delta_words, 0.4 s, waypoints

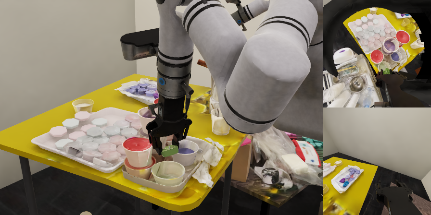R 161 308 1406, -81 55 21, 23 -2 97, 62. L 12 352 620, -5 96 28, 90 -8 44, 33. Camera 462, 0 40 92, 100 0 0

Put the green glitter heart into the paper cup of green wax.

L left 2 down 41 away 13 tipaway 0 close 33
